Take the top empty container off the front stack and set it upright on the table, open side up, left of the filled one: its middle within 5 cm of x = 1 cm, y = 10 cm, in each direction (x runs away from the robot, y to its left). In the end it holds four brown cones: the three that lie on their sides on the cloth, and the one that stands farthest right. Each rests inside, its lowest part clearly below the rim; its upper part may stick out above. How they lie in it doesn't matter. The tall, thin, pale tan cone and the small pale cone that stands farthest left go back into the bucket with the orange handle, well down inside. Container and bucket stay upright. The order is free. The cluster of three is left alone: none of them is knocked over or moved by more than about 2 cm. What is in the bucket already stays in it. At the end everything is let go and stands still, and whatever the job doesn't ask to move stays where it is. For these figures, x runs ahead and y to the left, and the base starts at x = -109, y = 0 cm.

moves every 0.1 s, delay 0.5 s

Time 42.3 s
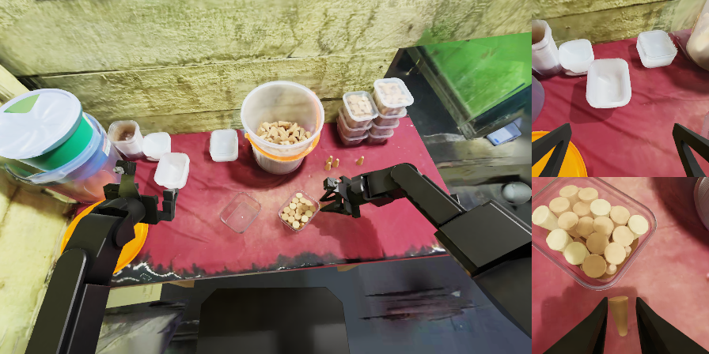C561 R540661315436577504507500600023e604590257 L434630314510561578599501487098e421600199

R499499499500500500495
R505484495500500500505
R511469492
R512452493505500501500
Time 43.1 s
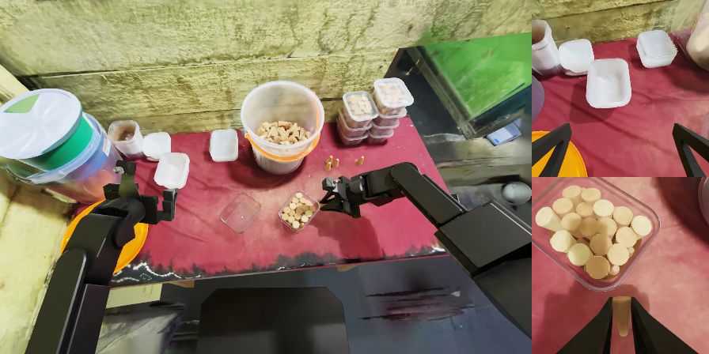C561 R539657314436577503506502600018e605590255 L434630314510561578599501487098e421600199

R425475490506501503500
R422487488500510499500
R424495487495518495500
R421504482490522495500
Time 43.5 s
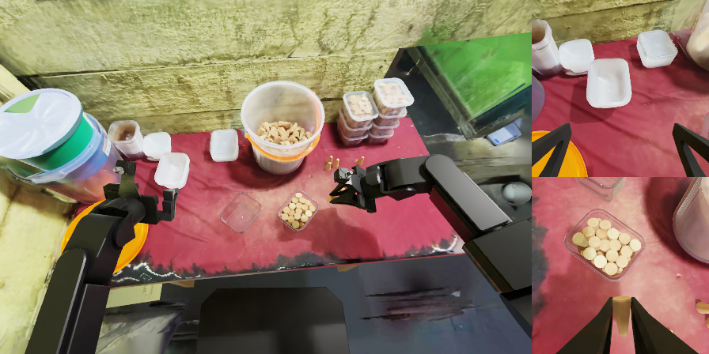C561 R540640313439579511507492599018e607591248 L434630314510561578599501487098e421600199

R422509483488524493500
R430521486487524492500
R436533486486521492500
R461551485487514493500
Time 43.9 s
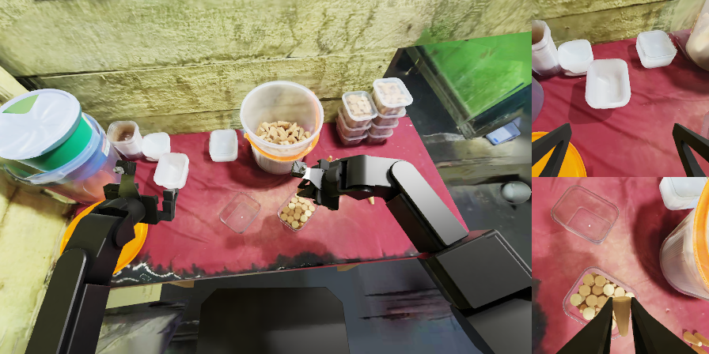C561 R513635313448582523525489596017e588601246 L434630314510561578599501487098e421600199

R481558485490508495500e485498506
R501554488493503495500e507498509
R509547491496499494500
R511524501499500496500
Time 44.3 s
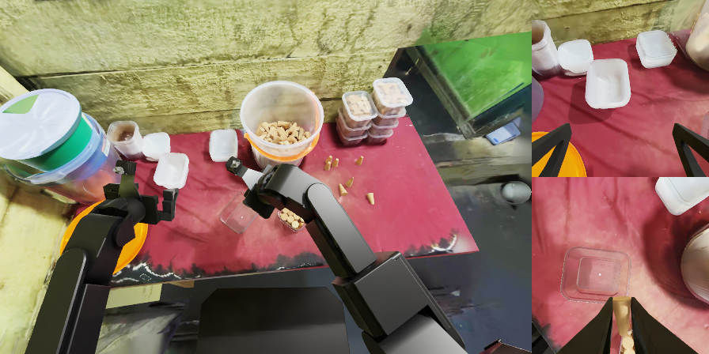C561 R486639311467590528557495582017e559609241 L434630314510561578599501487098e421600198

R507509502
R506502503
R506502503
R506502503
